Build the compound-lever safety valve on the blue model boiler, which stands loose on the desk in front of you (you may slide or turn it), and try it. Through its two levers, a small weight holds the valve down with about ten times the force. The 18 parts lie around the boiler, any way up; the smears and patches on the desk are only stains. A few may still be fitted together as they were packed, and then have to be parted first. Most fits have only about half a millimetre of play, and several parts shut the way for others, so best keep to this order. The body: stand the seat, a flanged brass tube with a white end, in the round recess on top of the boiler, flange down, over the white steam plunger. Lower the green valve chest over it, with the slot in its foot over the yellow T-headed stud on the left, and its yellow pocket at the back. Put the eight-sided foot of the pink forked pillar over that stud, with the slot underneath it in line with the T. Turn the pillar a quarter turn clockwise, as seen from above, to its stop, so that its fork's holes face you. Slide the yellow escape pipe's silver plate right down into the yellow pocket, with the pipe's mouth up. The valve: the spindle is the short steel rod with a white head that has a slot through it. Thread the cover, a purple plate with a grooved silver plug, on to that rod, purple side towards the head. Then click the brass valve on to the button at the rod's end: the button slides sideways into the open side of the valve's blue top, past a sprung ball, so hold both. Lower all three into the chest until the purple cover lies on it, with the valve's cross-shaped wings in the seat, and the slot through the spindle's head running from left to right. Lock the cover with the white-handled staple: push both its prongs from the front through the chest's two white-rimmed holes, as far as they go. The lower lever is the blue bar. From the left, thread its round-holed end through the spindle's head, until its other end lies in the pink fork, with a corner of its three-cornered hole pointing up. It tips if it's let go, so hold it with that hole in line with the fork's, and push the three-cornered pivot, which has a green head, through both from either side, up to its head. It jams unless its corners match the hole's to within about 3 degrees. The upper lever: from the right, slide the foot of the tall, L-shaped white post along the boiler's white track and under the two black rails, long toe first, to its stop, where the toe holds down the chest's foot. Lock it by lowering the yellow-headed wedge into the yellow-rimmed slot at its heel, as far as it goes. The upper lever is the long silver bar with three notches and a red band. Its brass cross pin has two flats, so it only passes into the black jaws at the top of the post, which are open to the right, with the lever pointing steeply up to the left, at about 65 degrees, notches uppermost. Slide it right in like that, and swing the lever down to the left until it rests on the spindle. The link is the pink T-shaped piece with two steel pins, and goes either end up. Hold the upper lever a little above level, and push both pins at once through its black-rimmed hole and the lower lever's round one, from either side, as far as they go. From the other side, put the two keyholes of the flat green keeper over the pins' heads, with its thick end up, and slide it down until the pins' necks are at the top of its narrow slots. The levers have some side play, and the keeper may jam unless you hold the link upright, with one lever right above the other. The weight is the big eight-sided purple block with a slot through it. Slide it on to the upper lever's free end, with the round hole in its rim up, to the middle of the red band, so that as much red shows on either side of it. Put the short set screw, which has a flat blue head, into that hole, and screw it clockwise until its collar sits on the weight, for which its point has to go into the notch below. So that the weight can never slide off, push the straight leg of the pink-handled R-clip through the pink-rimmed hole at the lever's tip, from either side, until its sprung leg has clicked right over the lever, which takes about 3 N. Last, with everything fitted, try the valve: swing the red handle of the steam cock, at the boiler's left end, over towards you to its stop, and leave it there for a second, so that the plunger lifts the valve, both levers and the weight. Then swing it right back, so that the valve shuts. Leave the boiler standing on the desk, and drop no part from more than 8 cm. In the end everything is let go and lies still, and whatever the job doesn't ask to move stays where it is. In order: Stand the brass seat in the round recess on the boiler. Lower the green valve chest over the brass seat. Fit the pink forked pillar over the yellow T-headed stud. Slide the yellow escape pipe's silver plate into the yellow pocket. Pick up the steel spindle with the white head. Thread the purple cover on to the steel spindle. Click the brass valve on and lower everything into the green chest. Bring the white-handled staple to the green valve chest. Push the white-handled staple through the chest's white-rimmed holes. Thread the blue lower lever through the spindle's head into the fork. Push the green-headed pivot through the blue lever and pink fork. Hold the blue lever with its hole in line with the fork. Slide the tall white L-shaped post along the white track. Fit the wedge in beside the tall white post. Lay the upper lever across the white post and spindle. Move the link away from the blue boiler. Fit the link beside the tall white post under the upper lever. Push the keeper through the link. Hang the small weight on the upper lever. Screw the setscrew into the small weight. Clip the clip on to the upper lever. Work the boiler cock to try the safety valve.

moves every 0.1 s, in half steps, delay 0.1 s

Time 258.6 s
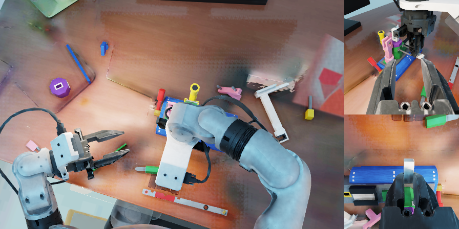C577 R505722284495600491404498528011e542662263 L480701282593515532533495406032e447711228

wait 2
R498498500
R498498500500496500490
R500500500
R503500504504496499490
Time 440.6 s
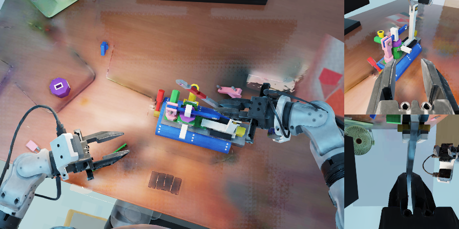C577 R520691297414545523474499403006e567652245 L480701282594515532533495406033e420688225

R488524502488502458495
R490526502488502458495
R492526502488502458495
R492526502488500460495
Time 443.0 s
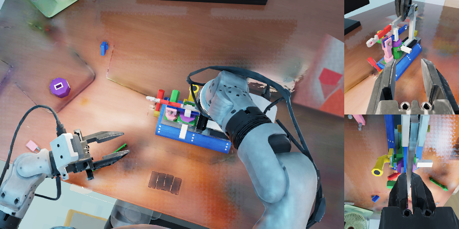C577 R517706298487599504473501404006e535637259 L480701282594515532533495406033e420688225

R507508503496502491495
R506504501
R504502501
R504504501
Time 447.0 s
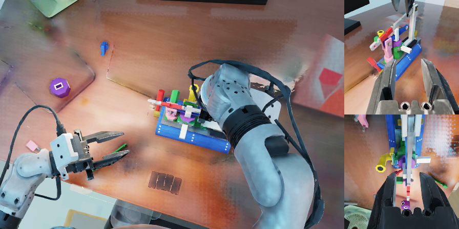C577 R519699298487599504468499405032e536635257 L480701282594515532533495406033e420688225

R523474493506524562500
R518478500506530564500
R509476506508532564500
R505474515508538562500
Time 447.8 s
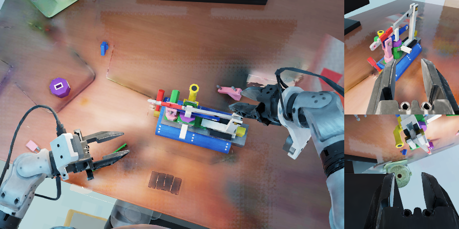C577 R530692300437572529437473427035e561640246 L480701282594515532533495406033e420688225

R517470537498556551500
R519476537493556550500
R521476537493558550500
R523482534489558547500
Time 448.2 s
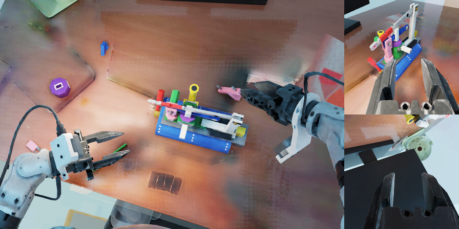C577 R537690307434552554425449457035e566644242 L480701282594515532533495406033e420688225

R527488532484558546500
R528494531480558545500
R532500528478558545500e514522489
R529506525474558544500e512522489
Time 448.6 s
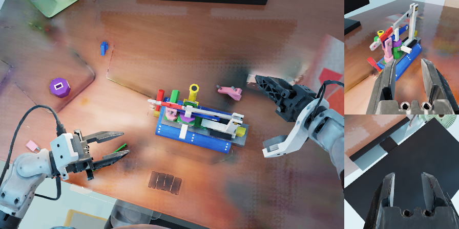C577 R544691312446545571430429492035e568647240 L480701282594515532533495406033e420688225

R527506521474556544500
R518504521472552544500
R521516514468552545500
R521522512466552543500
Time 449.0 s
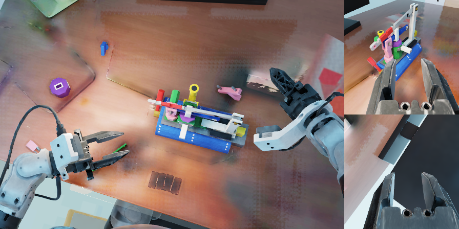C577 R551695314463549579451417528035e570650239 L480701282594515532533495406033e420688225

R520526510464552544500
R512528508462550546500
R505532503461546548500
R496532501461544548500
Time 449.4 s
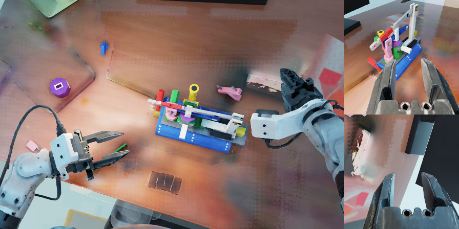C577 R555701315474559577480419555035e570652240 L480701282594515532533495406033e420688225

R491534498459542551500
R483536497459540551500e495530515
R483536497459540553500e495534515
R465532501462538554500
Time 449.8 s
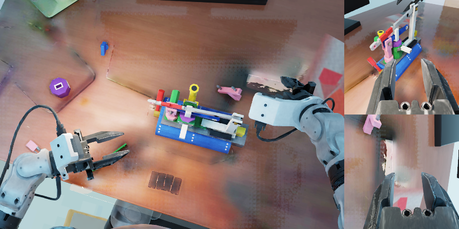C577 R556712312476573563522440577035e568656244 L480701282594515532533495406033e420688225

R450526506462534558500
R440530504463532560500
R439532502463532560500
R444524503468530555500
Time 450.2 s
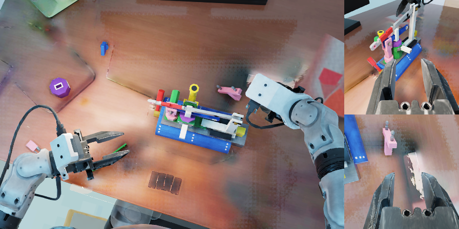C577 R549719312465578552549468581035e566662248 L480701282594515532533495406033e420688225

R446518504471524550500
R469504506484516532500
R483492507495508515500
R491488506502502508500
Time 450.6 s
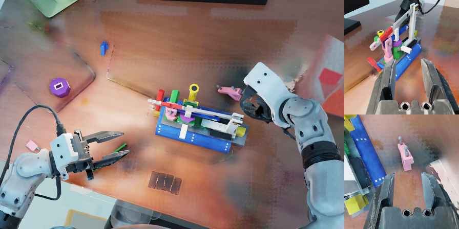C577 R541725311452577543566499575035e561668252 L480701282594515532533495406033e420688225

R489488504503500506500
R489488506503500506500
R487488507503500506500
R489488506503500506500
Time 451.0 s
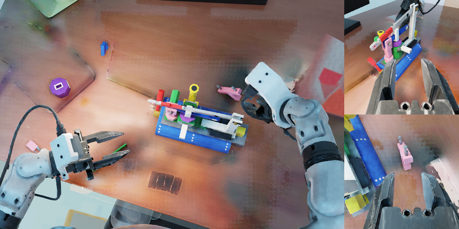C577 R542725311452577543567500575035e562668252 L480701282594515532533495406033e420688225

R487488507503500506500
R487488507503498506500
R487488507503498506500
R487488507
R487488505503498506500
R487488505503498506500
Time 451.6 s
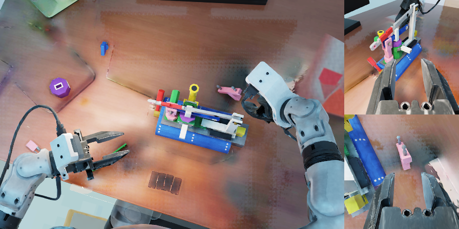C577 R542725311452577543567500574035e561668252 L480701282594515532533495406033e420688225

R489492504
R491492504
R491492504
R491492504
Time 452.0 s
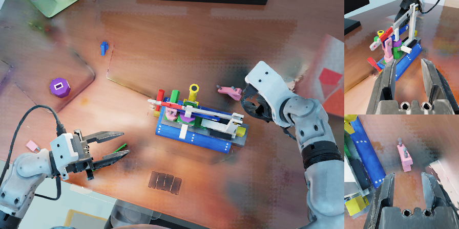C577 R541724311452576543567500575035e561668252 L480701282594515532533495406033e420688225

R491492504
R493492503
R493492503
R493492503
R493492503
R493492503
R493492503
R494494503
R494494503
R494494503
R491500506
R487506509
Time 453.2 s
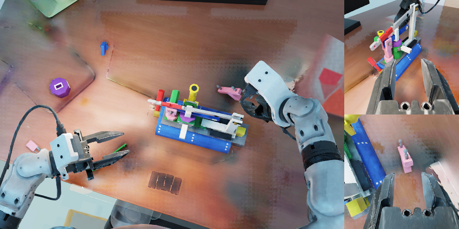C577 R541724312451575544566500575035e561668252 L480701282594515532533495406033e420688225

R486510511
R490510510
R490508510
R492508510
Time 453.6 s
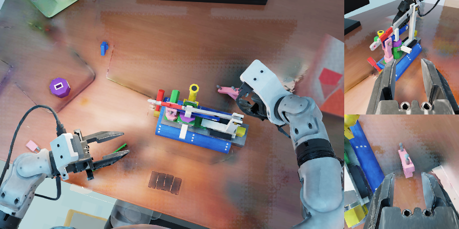C577 R539726313451575544567500575035e559670253 L480701282594515532533495406033e420688225

R493508507
R493508507
R493506505
R495506505
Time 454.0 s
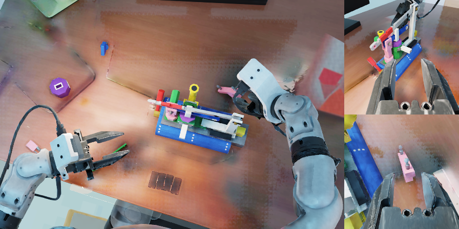C577 R537728314450575544567501574035e557672254 L480701282594515532533495406033e420688225

R495506505
R495506505
R495504505
R496504503
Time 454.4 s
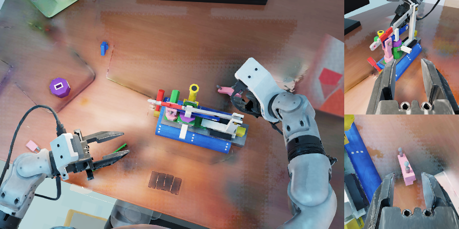C577 R537729315450575544567501574035e555673255 L480701282594515532533495406033e420688225

R494504503
R494506503
R494506503
R495506505
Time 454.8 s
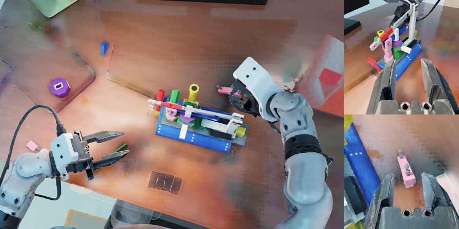C577 R536730316450575544567501574035e554674256 L480701282594515532533495406033e420688225

R495506505
R495506505
R498504502500500498465
R500502500500500498465
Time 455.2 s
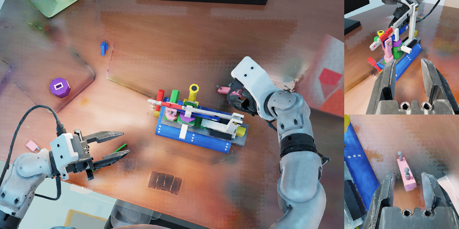C577 R535731317450574544567501574028e552675257 L480701282594515532533495406033e420688225

R500500498500498498479
R500500498500498500488
R500500498500498498488
R500500500500500498488
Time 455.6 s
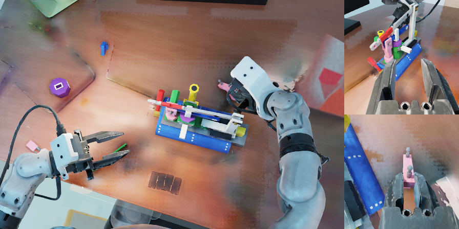C577 R535731317450574544567501574013e552675257 L480701282594515532533495406033e420688225

hold
hold
hold
hold
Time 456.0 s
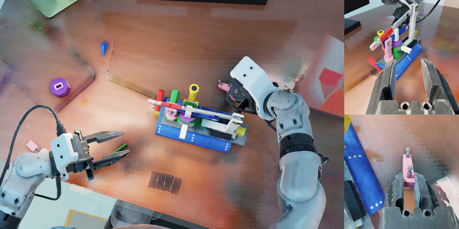C577 R535731317450575544567501574013e552675256 L480701282594515532533495406033e420688225

R515474491498500502490
R527446482499502504490
R546448452493510516490
R551464429487518529490
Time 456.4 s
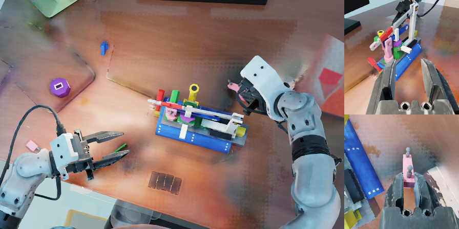C577 R541726314452575545569501573013e558671253 L480701282594515532533495406033e420688225

R556482412483528540490
R551486406482532544490
R536488403481536551490
R528490403480540553490
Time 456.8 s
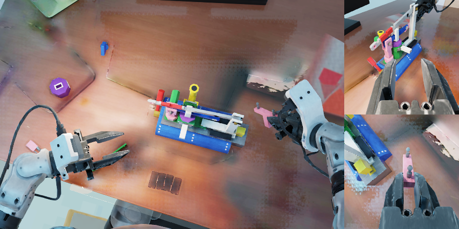C577 R553724300448572546579519559013e570667241 L480701282594515532533495406033e420688225

R506492407480542555490
R495496413480542555490e518502417
R471502424482540552490e510506425
R458500441487540547490
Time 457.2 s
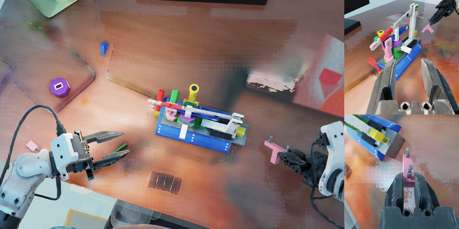C577 R558726278441562551580554527013e575666225 L480701282594515532533495406033e420688225

R462508471494528532490
R475526489498518521490
R490520502502508508490
R502512500500506502490
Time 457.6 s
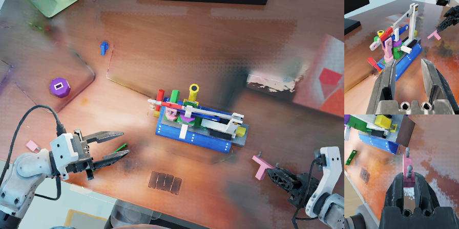C577 R552728272438555557572568513013e576668218 L480701282594515532533495406033e420688225

R504502497
R504502497
R503500495
R503500495
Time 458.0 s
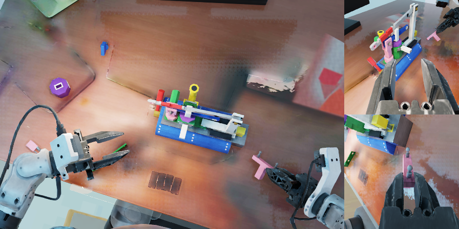C577 R552729272439554558572568512013e576669218 L480701282594515532533495406033e420688225

R501500496
hold
R501502496
R504502497
R504500497
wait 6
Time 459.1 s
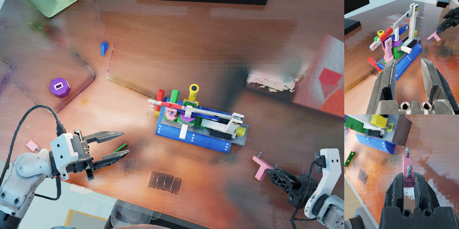C577 R553730272439554558572569511013e576669218 L480701282594515532533495406033e420688225

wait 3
R500504500
R500508500
R500510500
R498512500
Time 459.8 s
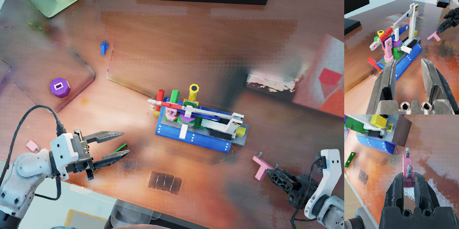C577 R553730272439554559572569511013e576669218 L480701282594515532533495406033e420688225

R498510498
R498510498
R498512498e497520493
R498514498498498500490e497522493
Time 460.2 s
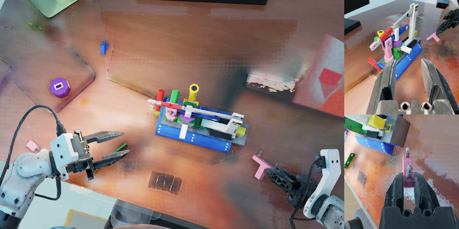C577 R553731272440553559571569510013e575670218 L480701282594515532533495406033e420688225

R498510502
R503504506
R498506500
R498504498
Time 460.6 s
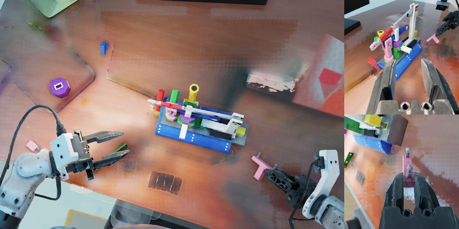C577 R553732272439553559571570510013e575673217 L480701282593515532533495406033e420688225

R498504498
R498504498
R500504498
R498504498
R498504498
R498504498
R498504498
R498504498
R498504498
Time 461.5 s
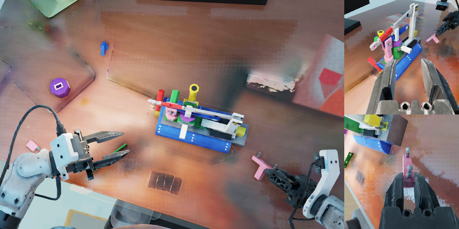C577 R553732272439553559571570511013e575673217 L480701282593515532533495406033e420688225

R498502498
hold
hold
R500500500
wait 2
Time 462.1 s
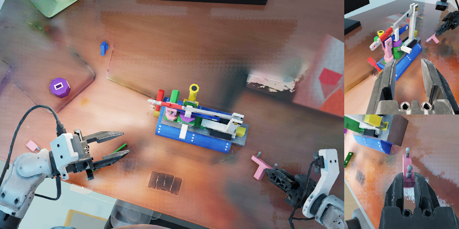C577 R553732273439553559571570511013e575673217 L480701282593515532533495406033e420688225

hold
hold
R500500500500500500522
R502500500500500500522
R500498500502500502517
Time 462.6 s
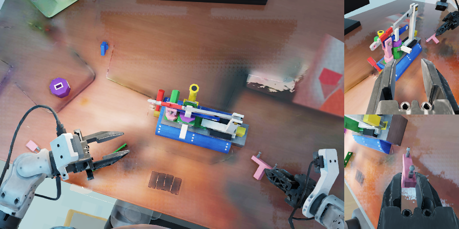C577 R553733272439554558571569510024e575673217 L480701282593515532533495406033e420688225

hold
hold
hold
hold
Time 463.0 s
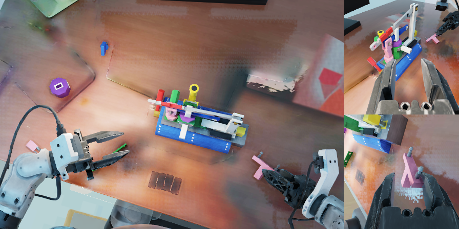C577 R552733272439554558571570510034e575673217 L480701282593515532533495406033e420688225

hold
hold
hold
hold
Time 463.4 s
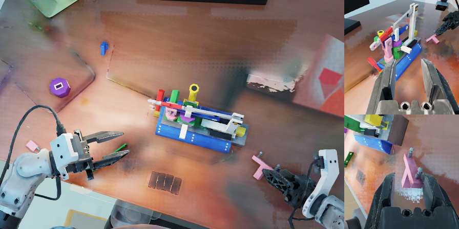C577 R552732272439553559571570511034e575673217 L480701282593515532533495406033e420688225

R514486487
R529474472
R529462470504486491500
R516456479509470486500
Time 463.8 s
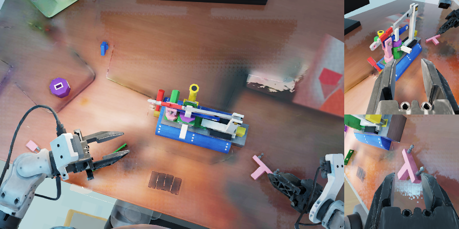C577 R556730269439554558571569511034e575671216 L480701282593515532533495406033e420688225

R502472489515450475500
R495492493519438470500
R493504495520432466500
R497508494517432464500
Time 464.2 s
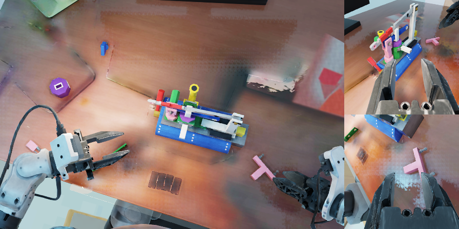C577 R556725268432556547573559535034e576667217 L480701282593515532533495406033e420688225

R497508494519432464500
R499508494519434464500e498512519
R497508494519434464500e497512517
R498504500521432463500
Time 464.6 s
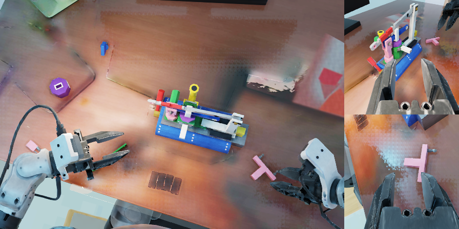C577 R555726267429566525561539569034e576669221 L480701282593515532533495406033e420688225

R499500504523432463500
R496502503524432465500
R496506501522432465500
R494506501520430466500
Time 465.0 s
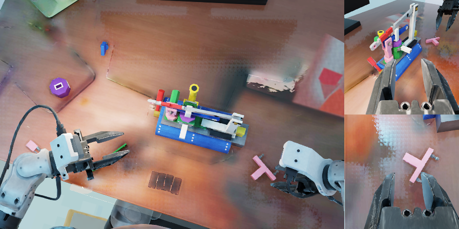C577 R554727268439579506529515595034e575669226 L480701282593515532533495406033e420688225

R494504501520430466500
R494504501520430466500
R494504501522430465500
R492504502522430467500
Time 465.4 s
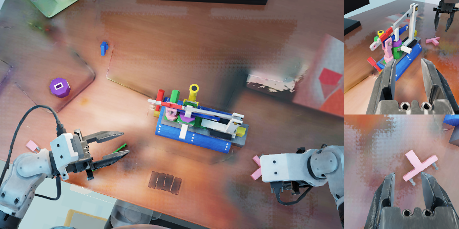C577 R553727268454589495494503600034e574668229 L480701282593515532533495406033e420688225

R493502503522430467500
R493502505522430467500
R493502507524430465500e498506509
R491502508524430467500e497508507
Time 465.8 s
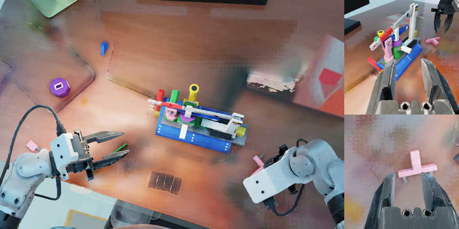C577 R552728268476597491454496589034e574667232 L480701282593515532533495406033e420688225

R492498512523438471500
R494496511519446474500
R496496509513466483500
R497498505507484493500
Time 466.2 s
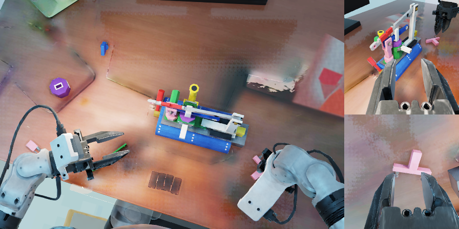C577 R551729269496600498424498565034e573668233 L480701282593515532533495406033e420688225

R497498505504494497500
R497496505
R497496505
R495496505
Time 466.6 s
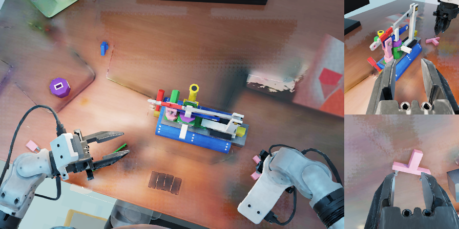C577 R551729269500600500419500559034e573668233 L480701282593515532533495406033e420688225

R497496505
R497496505
R497496505
R497496505
R497496505
R496498503
hold
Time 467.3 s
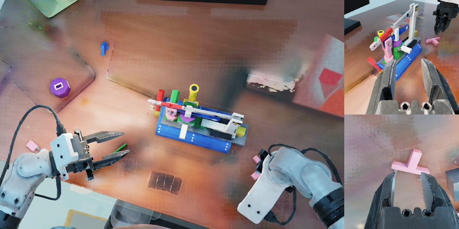C577 R551729269500600500419499559034e573668233 L480701282593515532533495406033e420688225

hold
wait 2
R496508503500504500500
R494516503500508500500
R492520502500510500500
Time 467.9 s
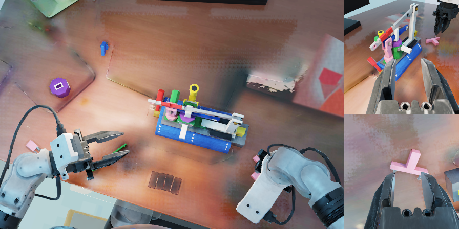C577 R550729269499600501419499559034e573668233 L480701282593515532533495406033e420688225

R496520501500512500500
R496518501500510500500
R496518501498508500500
R496516501498508498500
